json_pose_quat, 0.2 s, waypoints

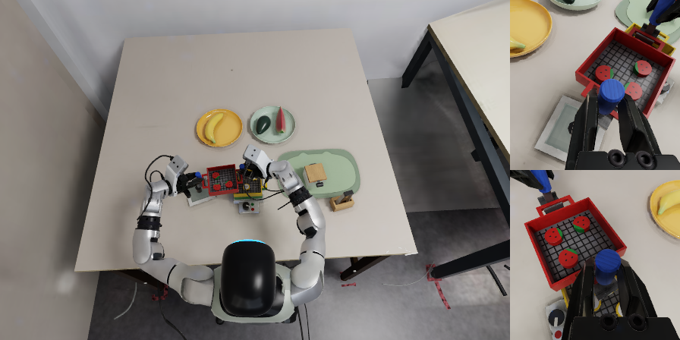R 399 45 161, 30 81 -50, 93 -36 -1, 18. L 370 187 159, 54 -68 -49, -77 -63 4, 18. Camera -99 -18 1095, 47 1 -88, 1 -100 -1
{"right": {"position": [0.399, 0.045, 0.161], "rotation": [0.289, -0.715, -0.488, -0.409], "gripper": 0.018}, "left": {"position": [0.370, 0.187, 0.159], "rotation": [0.230, 0.786, -0.360, 0.447], "gripper": 0.018}}

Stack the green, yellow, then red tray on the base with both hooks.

{"right": {"position": [0.404, -0.014, 0.165], "rotation": [0.278, -0.725, -0.473, -0.417], "gripper": 0.000}, "left": {"position": [0.381, 0.129, 0.164], "rotation": [0.227, 0.776, -0.388, 0.442], "gripper": 0.000}}
